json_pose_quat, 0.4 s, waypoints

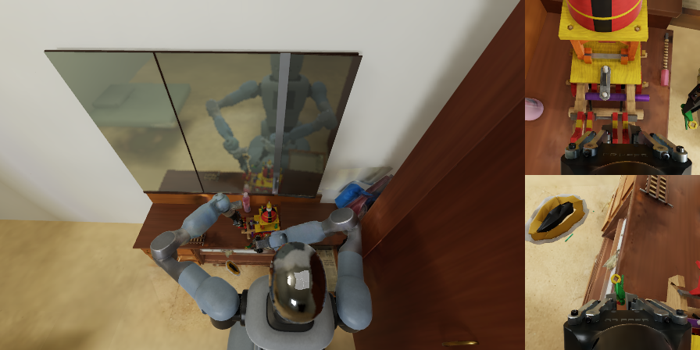R 395 171 70, 22 54 -81, 90 22 38, 13. L 513 224 120, 5 -33 -94, -99 -15 0, 21. Camera -124 76 1340, 66 2 -75, 3 -100 0
{"right": {"position": [0.395, 0.171, 0.070], "rotation": [0.071, -0.549, -0.778, -0.297], "gripper": 0.013}, "left": {"position": [0.513, 0.224, 0.120], "rotation": [0.113, 0.747, -0.642, 0.128], "gripper": 0.021}}

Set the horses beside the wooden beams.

{"right": {"position": [0.396, 0.171, 0.070], "rotation": [0.073, -0.545, -0.780, -0.297], "gripper": 0.000}, "left": {"position": [0.511, 0.230, 0.113], "rotation": [0.115, 0.748, -0.642, 0.126], "gripper": 0.000}}
